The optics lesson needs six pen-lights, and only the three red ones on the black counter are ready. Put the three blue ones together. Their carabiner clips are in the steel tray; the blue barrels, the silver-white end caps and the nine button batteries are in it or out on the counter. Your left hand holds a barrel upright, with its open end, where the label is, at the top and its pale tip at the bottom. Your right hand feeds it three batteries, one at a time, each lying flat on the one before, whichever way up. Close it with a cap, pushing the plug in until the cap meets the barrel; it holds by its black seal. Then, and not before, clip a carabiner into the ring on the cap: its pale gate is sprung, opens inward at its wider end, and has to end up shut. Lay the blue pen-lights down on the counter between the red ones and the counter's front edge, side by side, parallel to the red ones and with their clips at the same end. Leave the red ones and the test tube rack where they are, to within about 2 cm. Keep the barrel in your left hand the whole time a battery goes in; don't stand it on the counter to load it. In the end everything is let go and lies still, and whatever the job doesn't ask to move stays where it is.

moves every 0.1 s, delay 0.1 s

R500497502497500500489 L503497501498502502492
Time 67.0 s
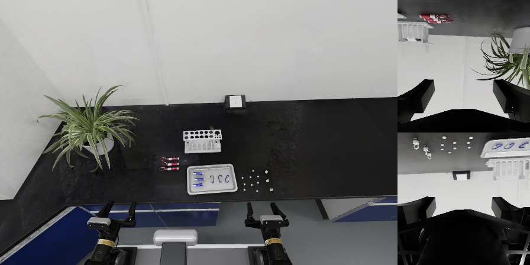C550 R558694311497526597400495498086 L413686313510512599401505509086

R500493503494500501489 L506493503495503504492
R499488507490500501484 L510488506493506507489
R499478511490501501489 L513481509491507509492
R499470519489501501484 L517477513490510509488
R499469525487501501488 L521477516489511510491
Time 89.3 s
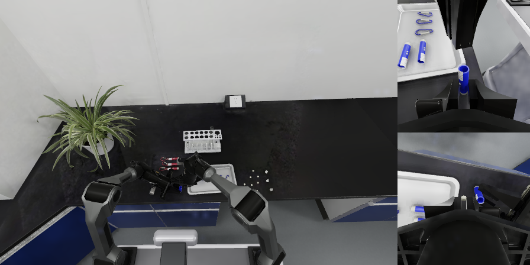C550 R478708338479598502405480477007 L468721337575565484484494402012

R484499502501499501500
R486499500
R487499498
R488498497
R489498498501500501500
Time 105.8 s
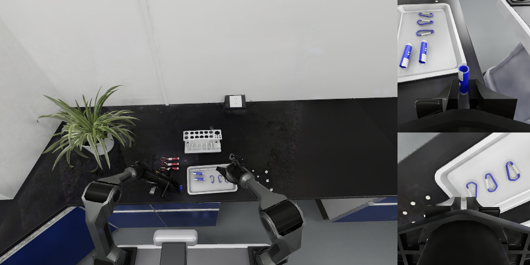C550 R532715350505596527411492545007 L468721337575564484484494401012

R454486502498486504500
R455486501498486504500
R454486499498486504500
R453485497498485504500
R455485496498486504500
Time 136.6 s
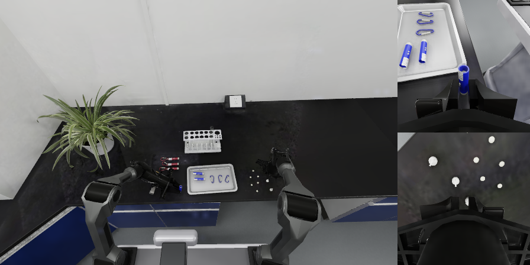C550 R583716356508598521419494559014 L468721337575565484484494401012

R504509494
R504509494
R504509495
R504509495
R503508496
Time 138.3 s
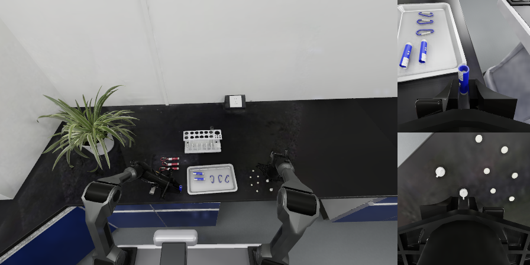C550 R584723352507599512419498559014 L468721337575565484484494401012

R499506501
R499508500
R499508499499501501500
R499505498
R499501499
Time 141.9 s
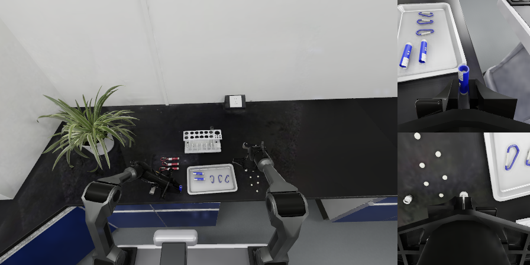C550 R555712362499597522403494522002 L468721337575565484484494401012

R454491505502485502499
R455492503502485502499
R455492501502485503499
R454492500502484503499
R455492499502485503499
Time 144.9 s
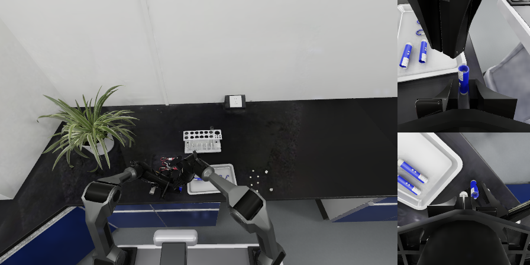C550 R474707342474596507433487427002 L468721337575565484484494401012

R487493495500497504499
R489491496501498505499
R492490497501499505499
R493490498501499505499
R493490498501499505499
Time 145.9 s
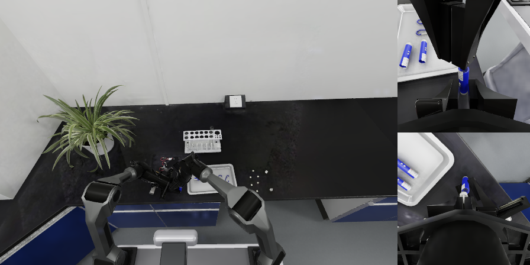C550 R470706341471595506435485425002 L468721337575565484484494401012

hold
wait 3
R499503499
R499505499499500499499
R499505499
R499504500
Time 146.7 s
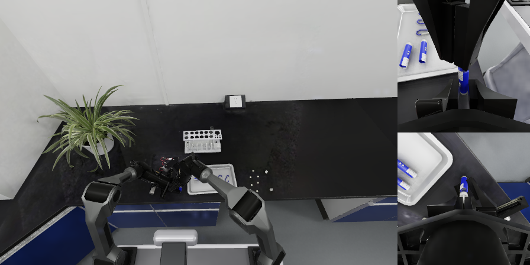C550 R469705340470595506436485425002 L468721337575565484484494401012

R500504500
R500504500
R500504500
R500504500
R500507500
R500509500498501498499
R500510500498501498499
R500508500
R500504501
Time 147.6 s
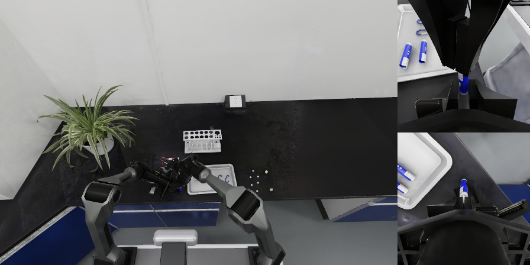C550 R469708340471596505435485425002 L468721337575565484484494401012

R499505500
R500504500
R500504500
R500504501
R500504501
R500504500
R500503500
R501503500
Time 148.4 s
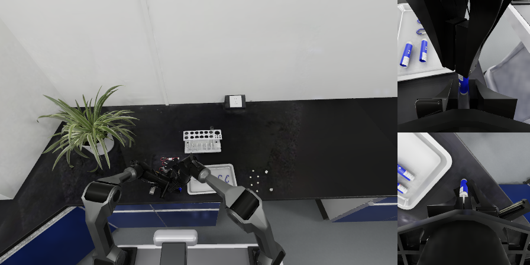C550 R469708340472596505435485426002 L468721338574565484484494401012

R501502500
R501502500
R501502499
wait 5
R500505500500500500499
R499509500
R498511500
R499510500
R499510500
R498512500 L501498499
R498514500 L501498499
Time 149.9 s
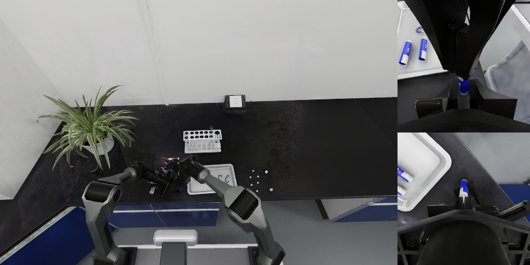C550 R468710340471596505435485426002 L468722338574565484484494401012

R498515500 L501497499
R499514500 L502497499
R500514500 L502497499
R500513500 L502496498
R500513500 L502496498
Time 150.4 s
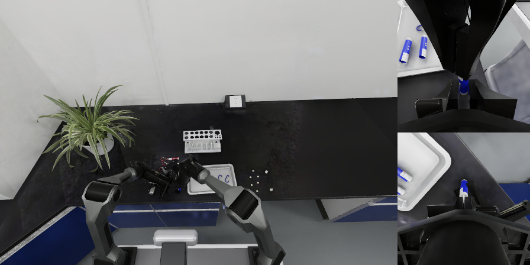C550 R468711340471595506435485426002 L467722338574566485485494401012

R500513499 L502497499
R500513499 L502497499
R500513500 L502497498
R500513500 L502497499
R501507500 L502497499
R502501500499499500499 L502497498
R503498500499499500514 L502497498
R503495499499499500511 L502497499
R503494500500499500520
R503494500500500500513
R504487500501500502510 L497505503
R505478499502500503500 L494512506501497504490
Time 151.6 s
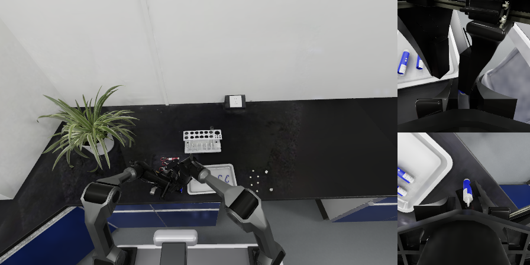C550 R469710340472596505435485426025 L469718336576562482482493402012

R510471495503500504500 L494512507502497505490
R514464492504501505500 L494512507502497505490
R519467495505499504500 L494511506501497504490
R520474499505497502500 L495508503500498503490
R522486507506492499500 L496507501
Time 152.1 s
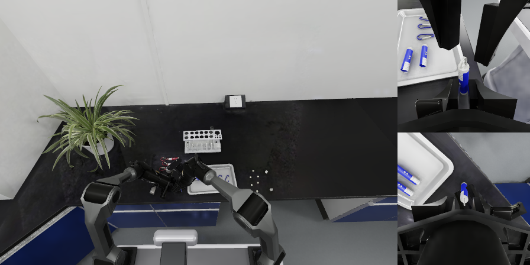C550 R474704337470595507435485425028 L469719337576564484484495401012

R524494512507489497500 L497505499
R528500518508485495500 L498504499
R530503521509483493500 L499502499
R531505523509480492509
R532508524509479491509
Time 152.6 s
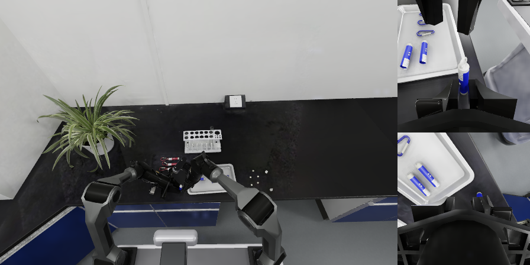C550 R483705342475597508449494414030 L469720337575565484484494401012

R534511524507478491511
R534513523506478490507
R535514522505478490510
R535514520505478490507
R535514518504479491510
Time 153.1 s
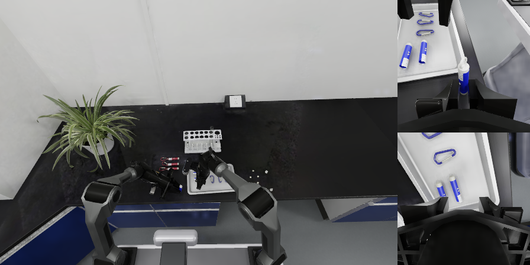C550 R496711351485598509477505403048 L468721337575565484484494401012

R533512517503480492507
R525508513502485494500
R522507510501487494500
R519506508501489495500
R518505507501490495500
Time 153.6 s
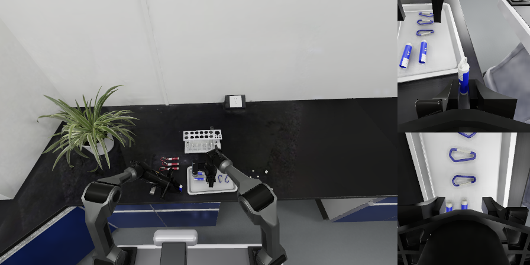C550 R506717355491599508500508400055 L468721337575565484484494401012

R516503506501492496500
R513503505500494497500
R512504504500495497500
R511504503500496497500
R510504503500496497500
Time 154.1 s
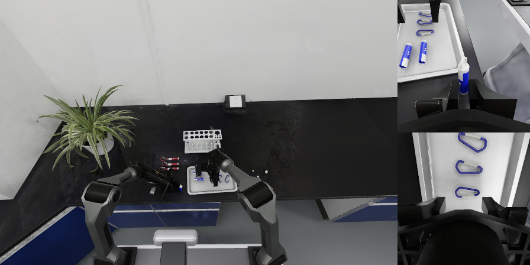C550 R510720357495600506510507401055 L468721337575565484484494401012

R510504503499496498500
R510503502499497498500
R508499502
R506497502
R505496502
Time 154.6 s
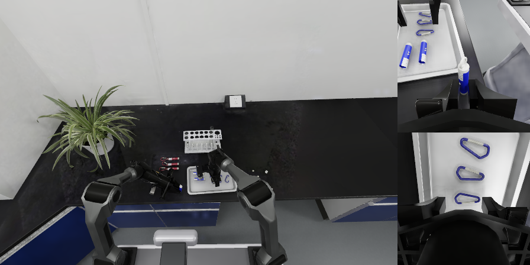C550 R511723357496600505513505401055 L468721337575565484484494401012

R505496502
R505495502
R505496501
R503496501
R501496501
R500496500
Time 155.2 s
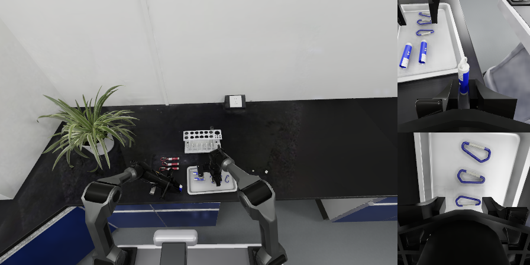C550 R512723358497600505514505401055 L468721337575565484484494401012

R500496500
R500497500
hold
hold
hold
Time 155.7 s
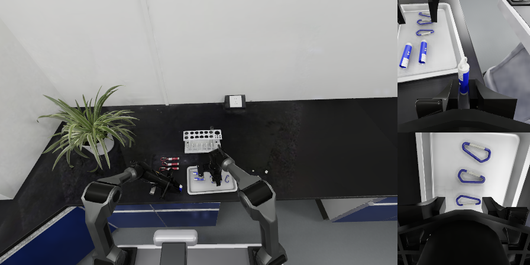C550 R512722358497600506514506401055 L468721337575565484484494401012

hold
R496507499498500499500
R493513497496500498500
R491519496495500498500
R491523495495501497500
R493517495496501498500
R495511496
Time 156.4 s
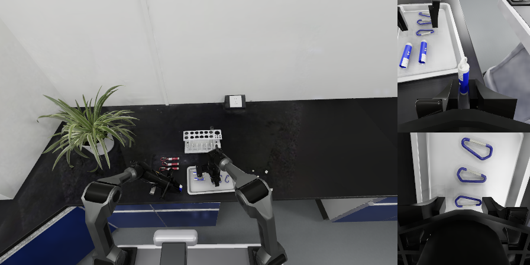C550 R511726358498600502514502401055 L468721337575565484484494401012

R497506497
R497505497
R497505497
R498505497
R499509496498500499500
R500512496497500499500
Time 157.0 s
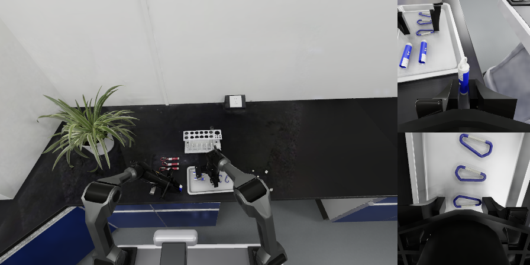C550 R510727358499600501514501401055 L468721337575565484484494401012

R500510497498500499482
R500507498499500499482
R500506498499500499491
R500506498499500500494
R500506499499500500494
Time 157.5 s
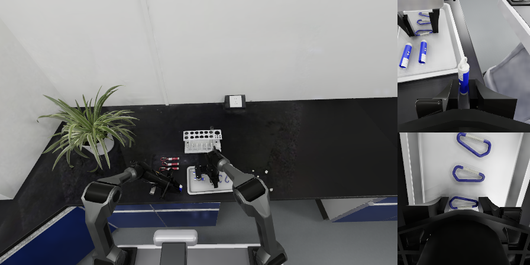C550 R510729357500600500514500401044 L468721337575565484484494401012

R500506499499500500494
R500505498499500499504
R500505499
R500505499
R500505499
R499494501502500501500
R497482503505500503500
R498484503504517503500
R498485502503535504500
R499487502501554504500
R499488502501564505500
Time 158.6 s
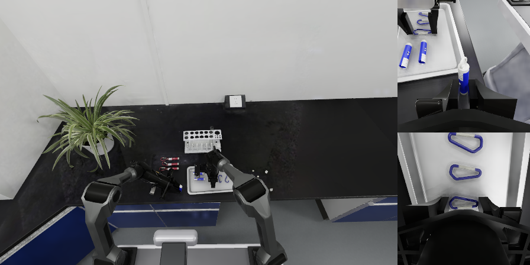C550 R510728357499600501491501400044 L468721337575565484484494401012

R499489501501569505500
R499488501500570505500
R500488502500571505500
R500489502501571505500
R500488502501571505500
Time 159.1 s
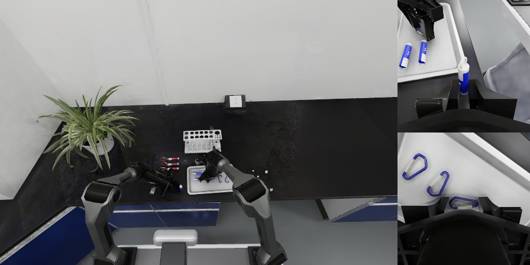C550 R510728357498600501418499443044 L468721337575565484484494401012

R499488502501571505500
R500488502501571505500
R500489502501571505500
R500488502501571505500
R500488502501571505500
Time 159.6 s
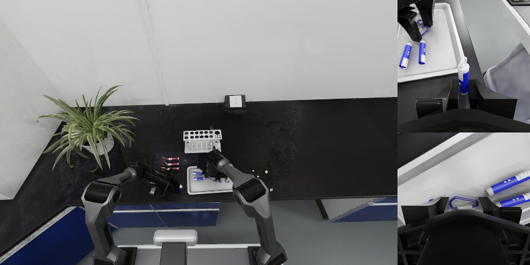C550 R509728356498600503413497549044 L468721337575565484484494401012

R500489502501561505500
R500489502501550504500
R500494501500529502500
R501500499499514501500
R502504499499505500500
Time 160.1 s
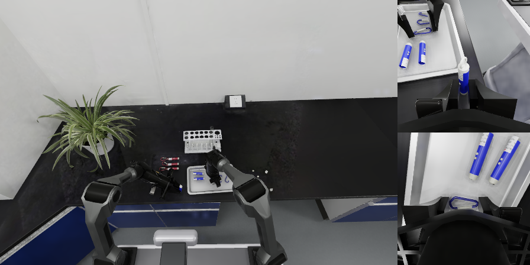C550 R509728356499600503467497594044 L468721337575565484484494401012

R502506498498502499500
R502503499499501499514
R502503499499501500513
R502503498499500500508
R502503498
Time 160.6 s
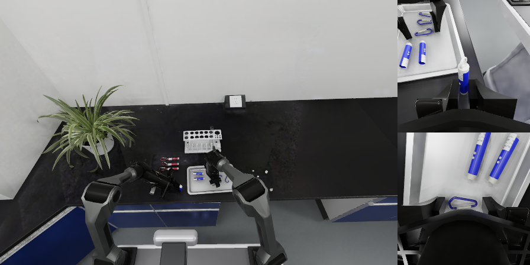C550 R509728356499600502469497595056 L468721337575565484484494401012

R503503498
R502503498
R502503498
R502503498
R501496500501500500500
R501489501502500501500
R500480504504500502494
R499471506506500503494
R498472509506500503490
R497476512505501503493
R497481513504501502500
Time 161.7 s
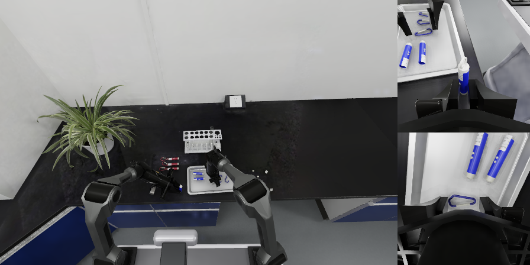C550 R509726357498600504469496595046 L468721337575565484484494401012

R497483513504501502500
R498486509504487500492
R498487507504473499492
R498486507505458498489
R498486507505450498493
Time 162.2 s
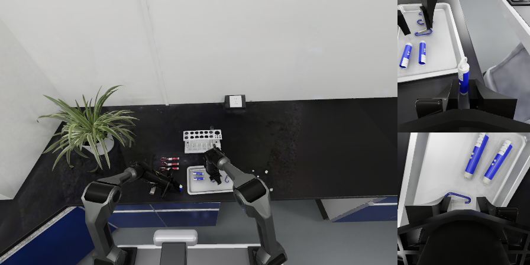C550 R508725358498600505454495588036 L468721337575565484484494401012

R499486507505446497495
R498486507505445497500
R498486507505445498500
R498485507506444498500
R498485507505452498500
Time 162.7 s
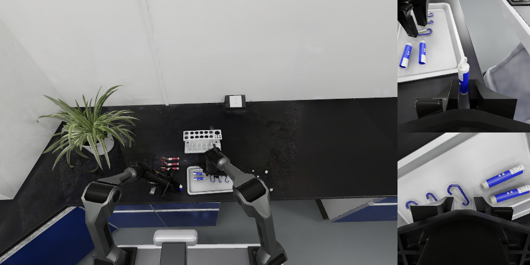C550 R509725358497600504408496539029 L468721337575565484484494401012

R498485507505461499500
R498485507505477500500
R498485507504489501500
R498485507504497502500
R498485507504499502500
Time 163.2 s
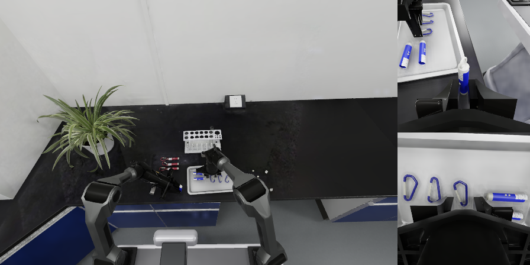C550 R509725358497600503400498491029 L468721337575565484484494401012

R498485507504499502500
R498485507504500502500
R498486507504500502500
R498488505503500501500
R499492503
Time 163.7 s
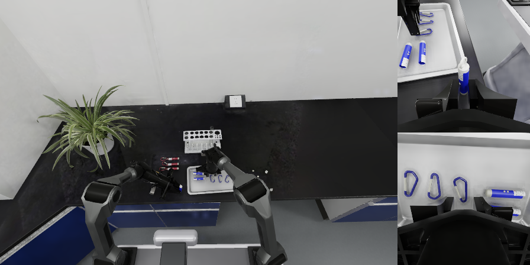C550 R509723360496600505401497490029 L468721337575565484484494401012

R499496501
hold
hold
hold
R501507500498500499500
R502514499496499498500
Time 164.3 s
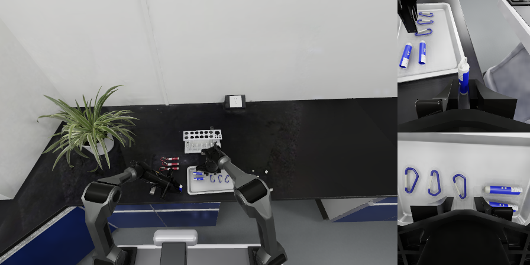C550 R508722360496600506401496490029 L468721337575565484484494401012

R502519499496499498500
R503524498495498497500
R502518498496499498500
R502512499
R501507500
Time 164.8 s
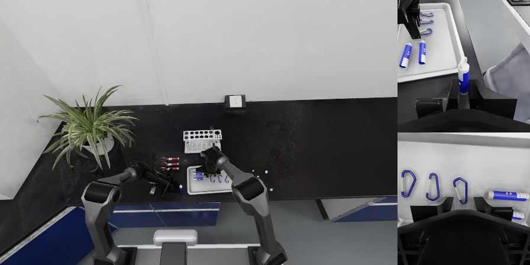C550 R509726360498600502401498489029 L468721337575565484484494401012

R501506500
R502506499
R502507499
R502510498
R502513497497500499500
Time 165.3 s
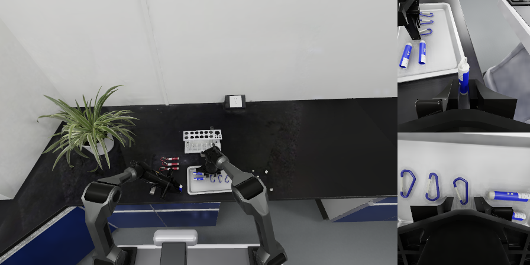C550 R509727360498600502401498489029 L468721337575565484484494401012

R502510497498500499478
R502507497498500499478
R500506497499500499490
R500506497499500499495
R499506497499500500495
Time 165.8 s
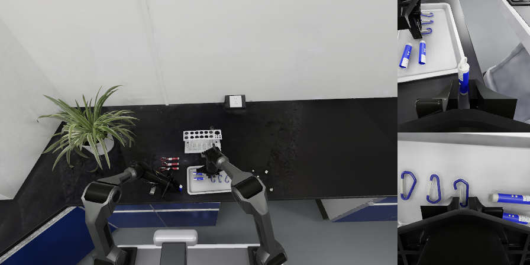C550 R510729360499600500401499489013 L468721337575565484484494401012

R499506497499500500495
R500505497
R500505497
R499505497
R500505497
R498491498502500501490
R497477500505501503490
R490467498507505505490
R482458498509509506490
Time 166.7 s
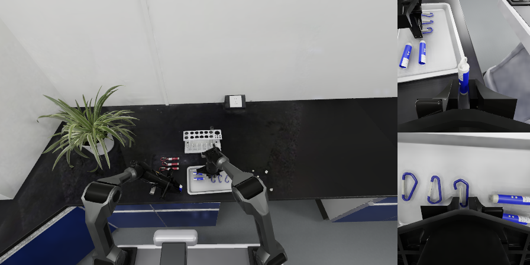C550 R510727359498600501401499489013 L468721337575565484484494401012

R472457497509514508490
R467461494508517509490
R464464493507519511490
R462465493507520511490
R461466493506520512490
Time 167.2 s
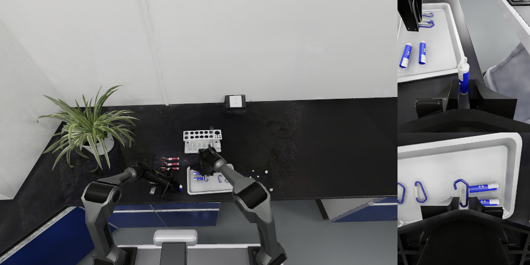C550 R500716356493599510401492509013 L468721337575565484484494401012

R460467492506520513490
R460467491505520514490
R460466490505520515490
R461467490504519515490
R464469491504516514490
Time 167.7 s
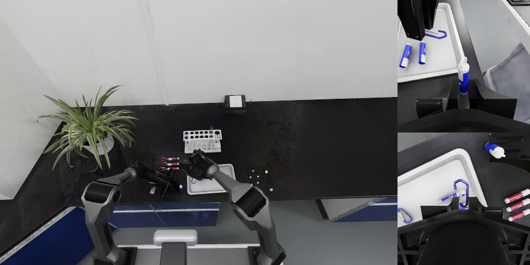C550 R485710350485598516408480535013 L468721337575565484484494401012

R473474496504511511490
R477476497503508509490
R478478498503507509490
R478478497503507509490
R481481497503505508490
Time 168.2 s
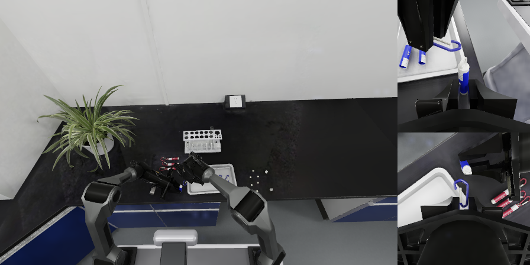C550 R477706346480596519417474548013 L468721337575565484484494401012

R483483499503503507490
R484484501503501506490
R485486502503501505490
R485488502503501505490
R486492500502501504490
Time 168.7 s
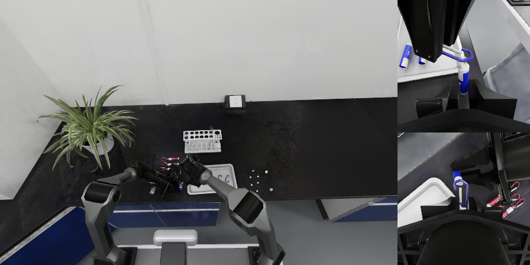C550 R473705344478596519419471551013 L468721337575565484484494401012

R487492501502500504490
R489490503503500504490
R491488504503500504490
R492487504503500504490
R492487504503500504490
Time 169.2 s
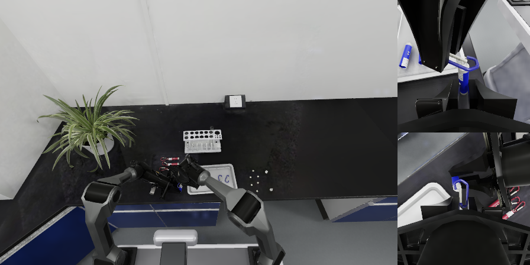C550 R471706343478596519419472551013 L468721337575565484484494401012

R493488504503500504490
R494490503503500503490
R496492503502500503490
R497493502
R499495501
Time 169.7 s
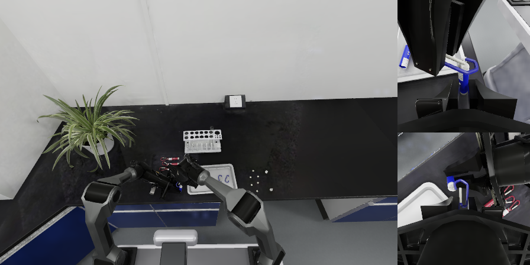C550 R470705344476595520420469551013 L468721337575565484484494401012

R500496501
R500497501
hold
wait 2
R501503499
R502506498500500499490
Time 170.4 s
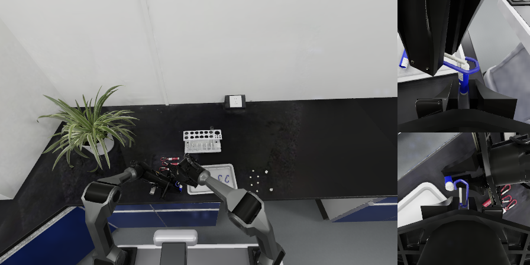C550 R469703344475594521420468551012 L468721337575565484484494401012

R502506498
R503506498
R502505497
R502505498
R502505498
R502505498
R502509498498500498490
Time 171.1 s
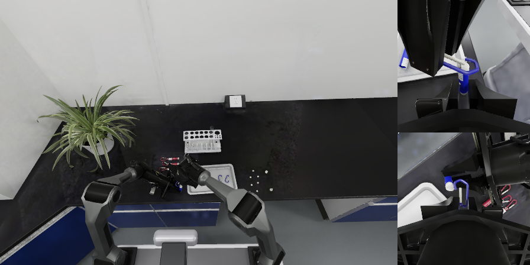C550 R469704344475594521420467551012 L468721337575565484484494401012

R501513498497500497490
R501512499498500497490
R501513499497500497490
R501513499497500497490
R501509499498500498490
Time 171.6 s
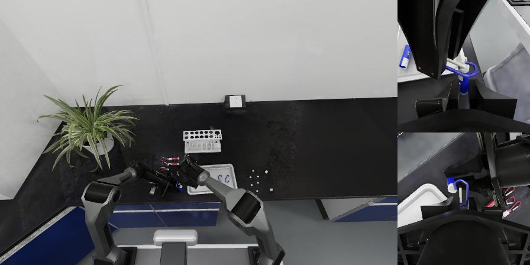C550 R470706344476595520420469551012 L468721337575565484484494401012

R501504499
R501503499
R501503499
R501503499
R501503499
R502503501499501499490
R504503503
R506503505499502499490
R507502506
R506503505
R505503504
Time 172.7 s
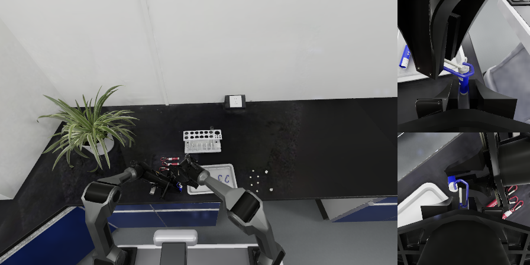C550 R470707344477595520420470552012 L468721337575565484484494401012

R505503504
R505502504
R505503504
R505503504
R504502504
R502501502
hold
R499500499
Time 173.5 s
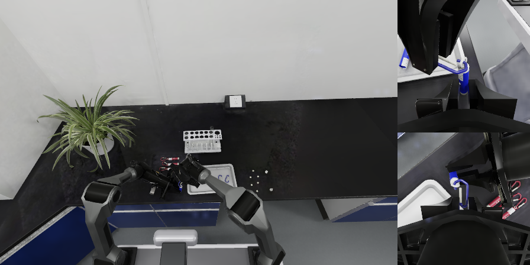C550 R472708345478596519421471553012 L468721337575565484484494401012

R498500499
R498500499
hold
hold
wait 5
R500500500500501500517
